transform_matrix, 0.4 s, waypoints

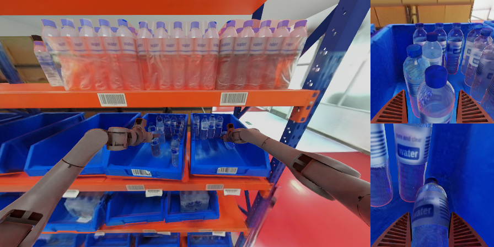R 858 -335 60, 82 -13 -56, -6 -99 15, 68. L 692 252 185, 87 -9 -49, -11 -99 -1, 89. Base. Camera 52 24 565, 91 0 -41, 0 -100 0
right matrix: 0.568 -0.058 0.821 0.858 0.088 -0.988 -0.131 -0.335 0.818 0.147 -0.556 0.060; gripper: 0.068
left matrix: 0.481 -0.109 0.870 0.692 -0.063 -0.994 -0.089 0.252 0.874 -0.012 -0.485 0.185; gripper: 0.089
base: 0.000 0.000 0.000

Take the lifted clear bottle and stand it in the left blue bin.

right matrix: 0.510 -0.199 0.837 0.807 -0.093 -0.980 -0.176 -0.327 0.855 0.012 -0.518 0.101; gripper: 0.027
left matrix: 0.484 -0.108 0.868 0.653 -0.070 -0.994 -0.085 0.265 0.872 -0.020 -0.489 0.213; gripper: 0.090
